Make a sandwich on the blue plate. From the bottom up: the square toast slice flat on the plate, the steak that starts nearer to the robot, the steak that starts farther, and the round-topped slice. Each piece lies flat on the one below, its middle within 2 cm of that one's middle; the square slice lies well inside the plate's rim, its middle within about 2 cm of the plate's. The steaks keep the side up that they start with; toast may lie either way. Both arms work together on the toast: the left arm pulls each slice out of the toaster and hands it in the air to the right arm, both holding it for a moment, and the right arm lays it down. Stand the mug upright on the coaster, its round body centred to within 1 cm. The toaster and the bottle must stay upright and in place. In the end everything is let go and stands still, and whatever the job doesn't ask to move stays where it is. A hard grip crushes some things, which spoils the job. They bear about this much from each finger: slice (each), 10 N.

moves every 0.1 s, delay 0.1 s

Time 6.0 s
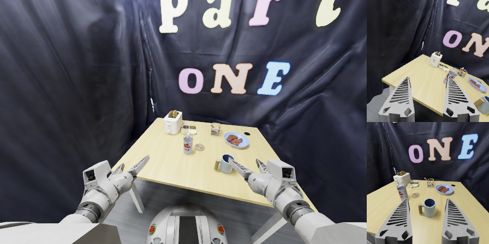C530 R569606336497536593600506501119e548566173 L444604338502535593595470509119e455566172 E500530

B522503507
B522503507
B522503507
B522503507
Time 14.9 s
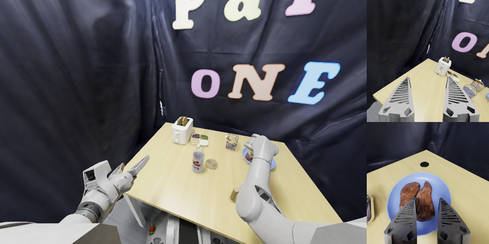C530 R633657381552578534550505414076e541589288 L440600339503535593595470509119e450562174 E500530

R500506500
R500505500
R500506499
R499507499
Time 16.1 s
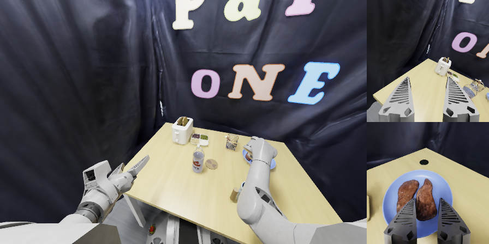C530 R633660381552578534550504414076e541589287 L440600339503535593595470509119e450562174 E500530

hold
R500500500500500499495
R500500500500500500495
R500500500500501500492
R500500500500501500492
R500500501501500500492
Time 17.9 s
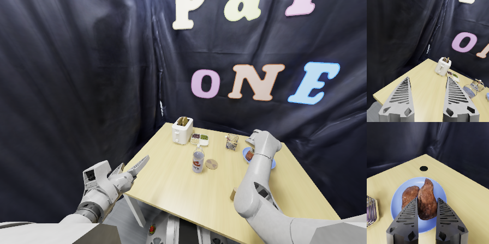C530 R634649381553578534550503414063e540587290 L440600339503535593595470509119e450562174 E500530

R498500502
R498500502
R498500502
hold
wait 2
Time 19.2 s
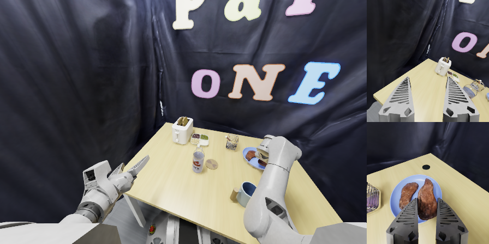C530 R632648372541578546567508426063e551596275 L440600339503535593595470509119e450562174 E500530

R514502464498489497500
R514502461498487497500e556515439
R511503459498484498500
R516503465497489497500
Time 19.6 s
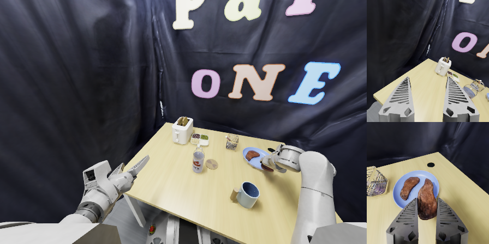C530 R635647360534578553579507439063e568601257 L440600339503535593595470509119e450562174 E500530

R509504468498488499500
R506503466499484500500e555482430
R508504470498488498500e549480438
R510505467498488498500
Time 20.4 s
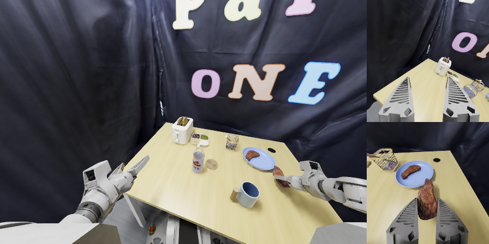C530 R638649339513578561595508470063e597586216 L440600339503535593595470509119e450562174 E500530

R508514474498490499500
R506517483498495499500
R504516493
R501516496
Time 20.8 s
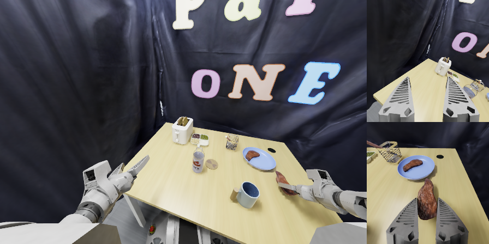C530 R640655333508579561597507478063e601578207 L440600339503535593595470509119e450562174 E500530

R501513497
R501511497
R501510498
R501509498
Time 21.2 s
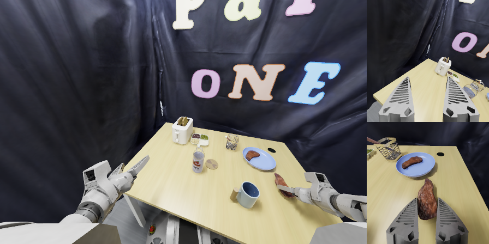C530 R640658333508579561597507478063e600579207 L440600339503535593595470509119e450562174 E500530

R501508499
R501508499
R501508499
R501506499
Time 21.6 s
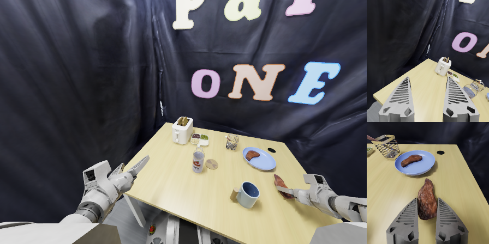C530 R640660332508579561597507478063e600579207 L440600339503535593595470509119e450562174 E500530

R501503500500499500519
R501502500500499500519
R501502499500500499513
R501502498
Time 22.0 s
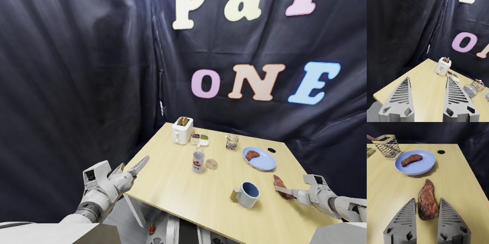C530 R640660333508579561597507479081e600579207 L440600339503535593595470509119e450562174 E500530

R501502498
R500502499
R500502499
hold
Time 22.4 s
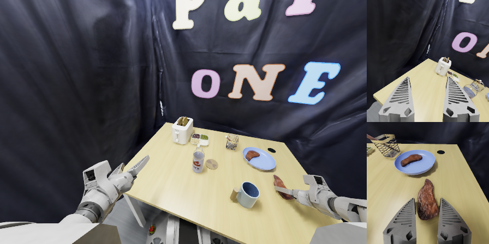C530 R640661332508579561598507479081e600579206 L440600339503535593595470509119e450562174 E500530

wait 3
R500484500
R500468501
R494470515500504501495
R488481526500509501495
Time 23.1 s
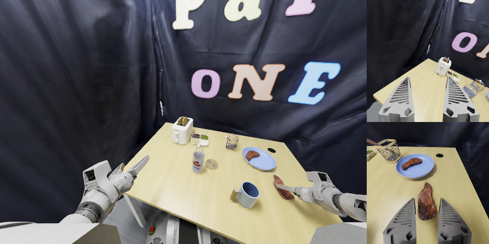C530 R640653333510579560597506476080e600580209 L440600339503535593595470509119e450562174 E500530

R488484529502508501492
R487488533502508501492
R486494536501510501492
R485492540502510502492e489520541
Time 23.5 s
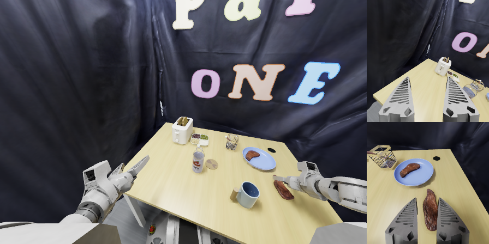C530 R635650346519579558592506461065e595590224 L440600339503535593595470509119e450562174 E500530

R487492540503510502492e491514538
R491492539502511500495
R488492539503511501500
R486492540503511502500
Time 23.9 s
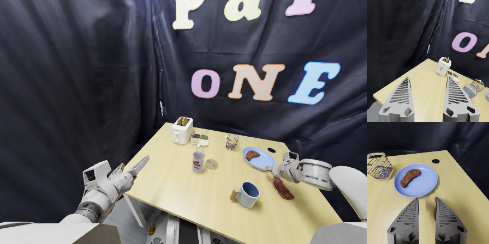C530 R631650360528578555585507448058e587597241 L440600339503535593595470509119e450562174 E500530

R486494540502512502500e478510545
R486493540503511502500e461511553
R488492539503511502500
R482496539502511503500
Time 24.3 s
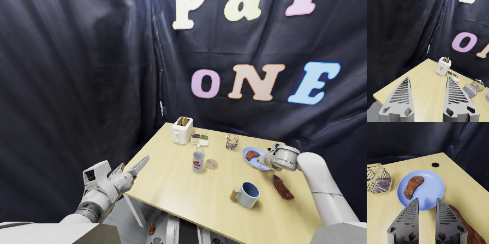C530 R629649374537578551575507434058e573600259 L440600339503535593595470509119e450562174 E500530

R479496538502510504500
R485496526502505503500
R487497521502504502500
R493498518501505500500e477491523
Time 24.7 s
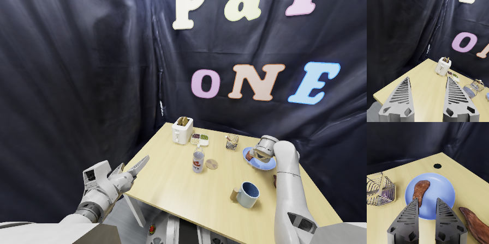C530 R625648382540578549569510429058e558598273 L440600339503535593595470509119e450562174 E500530

R491498519501505501500e475489524
R490498517501504502500
R495498513501504502500
R497498510501503501500
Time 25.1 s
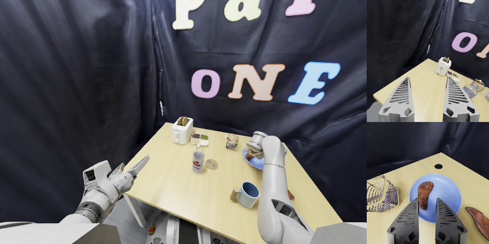C530 R622648388542578547564511424058e551595280 L440600339503535593595470509119e450562174 E500530

R497498508e483491513
R498498507500502500500e481490514
R492498509
R495498508501502501500
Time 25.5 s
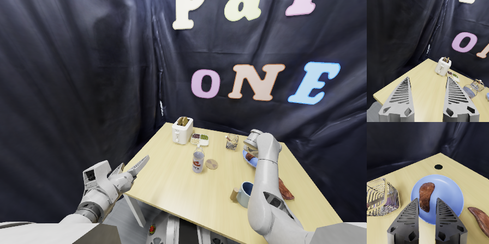C530 R621648391543578546562511423058e547592284 L440600339503535593595470509119e450562174 E500530

R499499506
R498499504e490494507
R499498502e491494506
R497499502
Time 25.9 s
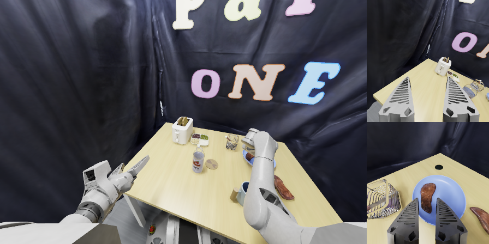C530 R621648392544577546562511422058e545591286 L440600339503535593595470509119e450562174 E500530

hold
hold
hold
hold
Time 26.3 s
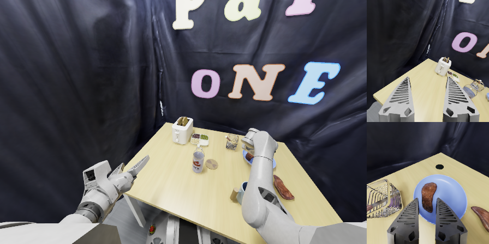C530 R621648392544578546562511422058e545591286 L440600339503535593595470509119e450562174 E500530

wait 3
R506506506
R511511511500499500500
R511508508
R509509503
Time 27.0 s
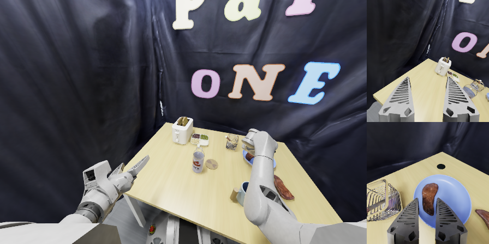C530 R623651395543578546562512423058e547590288 L440600339503535593595470509119e450562174 E500530

R506512503500499500500
R504510501e499499502
R503509499e495499501
R496510501
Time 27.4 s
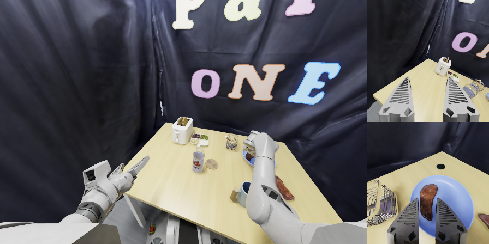C530 R625654396543578547563511423058e548590288 L440600339503535593595470509119e450562174 E500530

R498510500
R500507499
R500506499
R500506500
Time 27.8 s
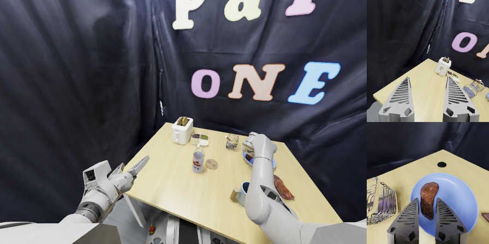C530 R624656396542578547563512423058e548590288 L440600339503535593595470509119e450562174 E500530

R501507499
R500507499
R500507499
R500505500
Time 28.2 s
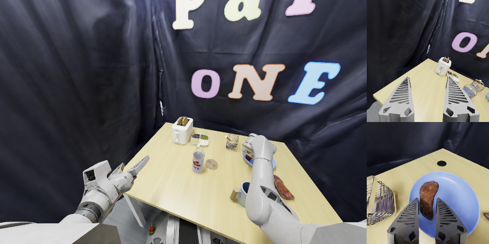C530 R625658396542578547563512423058e548591287 L440600339503535593595470509119e450562174 E500530

R500503500
hold
hold
hold
hold
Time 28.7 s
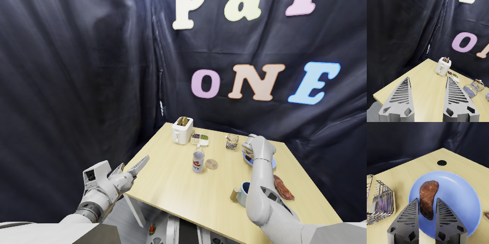C530 R625659396542578547563512423058e548591287 L440600339503535593595470509119e450562174 E500530

hold
R500500500500500500495
R500500500500500500495
R500500500500500500492
R500500500500500500492
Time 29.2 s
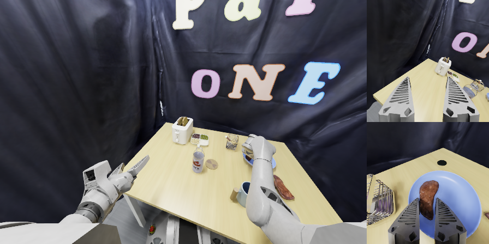C530 R625659396542578547563512423050e548591287 L440600339503535593595470509119e450562174 E500530

R500500500500500500492
R500500500500500500492
R500500500500500500495
R500500500500500500495
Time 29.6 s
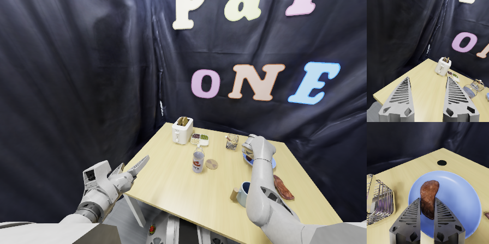C530 R625659396542578547563512423045e548591287 L440600339503535593595470509119e450562174 E500530

R500498500500500500506
R500495500
R500485500
R499477501
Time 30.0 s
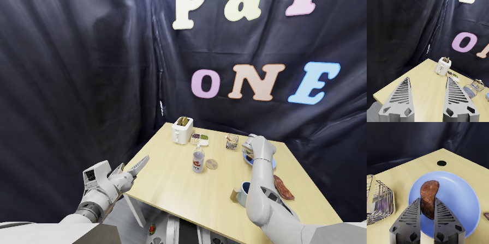C530 R625657395543578546563511423045e548591288 L440600339503535593595470509119e450562174 E500530

R498473502
R497473502
R498483502
R498493503
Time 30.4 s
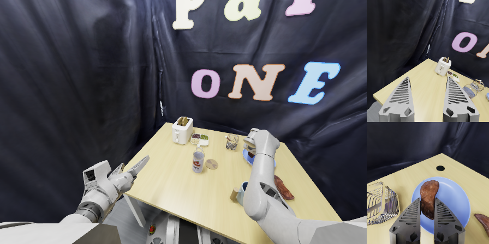C530 R625648395543577546563511423045e547589290 L440600339503535593595470509119e450562174 E500530

R498499501
hold
hold
hold
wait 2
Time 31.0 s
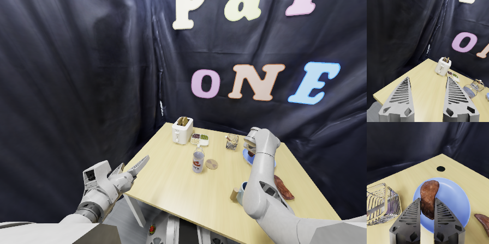C530 R625648396543578547563511423045e547589290 L440600339503535593595470509119e450563174 E500530

hold
hold
R496499486500496500500 L505500514500502501460
R493499472500492500500 L511501528500504502460
R492503463499490499500 L512500535500504503460e468547534
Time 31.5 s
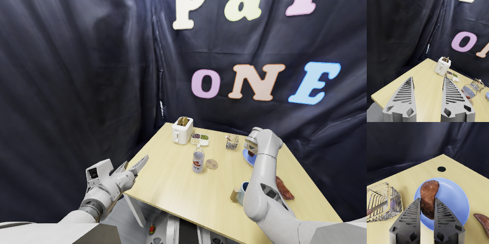C530 R622646392539577550567513427045e547591285 L442601344505536593596471506074e447569179 E500530

R494504461499490499500 L512500536500504503460e465545538
R493503461499489499500 L515500536500506503465
R494503461499490499500 L514499536501505503490
R496504460499490499500 L513499537501504502500
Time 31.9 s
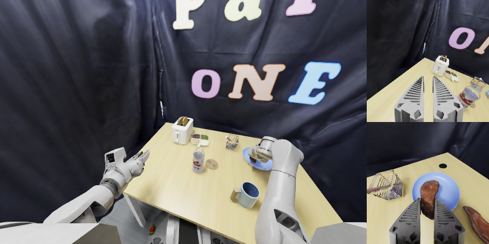C530 R617646378531577556577514438045e552599270 L448602357509537593597475500030e437586195 E500530

R499505457498490498500 L513500537500505502500
R499505458498490498500 L512500536500505503500e484526549
R498505459498490498500 L512499536500504503500e484521548
R495505460498490498500 L514500537500505503500
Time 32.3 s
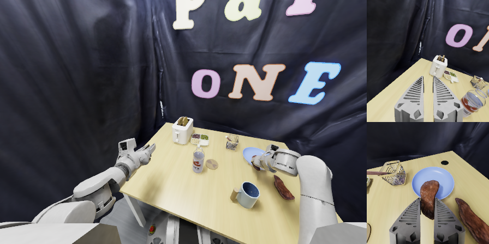C530 R615646364523577560586513450045e564603250 L453603371514538592597478495030e433596213 E500530

R495505461499490498500 L513499536501505502500
R493505461499490499500e536488436 L513499536501505502500
R493506460499490499500e540481433 L515500536500505502500
R496506460498490498500 L515499536500505503500
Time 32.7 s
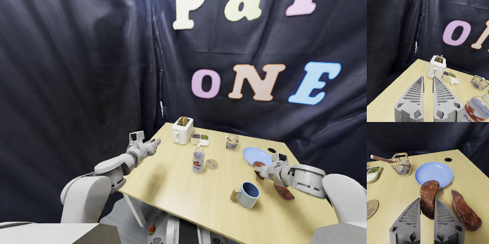C530 R611647349515577562592513463045e575600229 L458604385519538591597481488030e429601230 E500530

R495511466498491499500 L513499536500504503500
R497514473499493499500e524473453 L512500536500504503500
R498515476499494499500e521472458 L512500535500505503500
R499519483499496499500 L513500535500505503500
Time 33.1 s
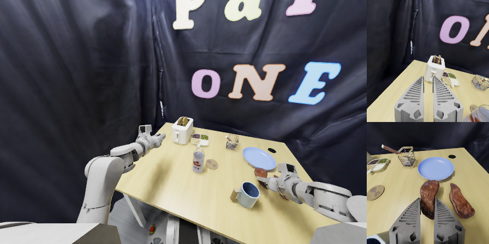C530 R609650339508577564595512473045e583592211 L464604398523539589597484482030e426602247 E500530

R500522491 L513500536500505502500
R501521497 L513499535500505502500
R501516498 L512498536501504503500
R501512498 L512497537501504503500e488487539
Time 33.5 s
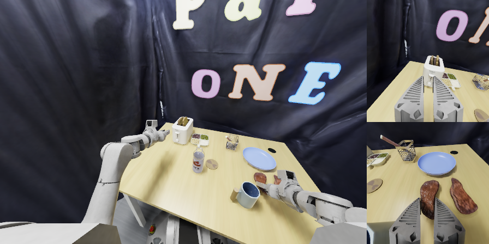C530 R609657337508577563596512474045e585588206 L469606411527541587596488476030e423599262 E500530

R500511499 L512497536500505502500e488485538
R500507499499500499519 L508497537500504503500
R501504499499500499519 L512497537501504502500
R500502499500500500513 L511497534501504502500
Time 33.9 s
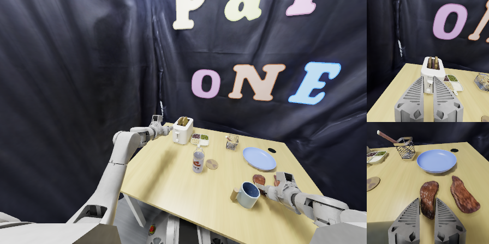C530 R609659337508577563596511473062e584588205 L475607426532542585595491469030e420593277 E500530

R499502499 L506497523501503502500
R500502499 L505496519
R501502499 L506498518500502501500
R500502499 L507498517500503501500
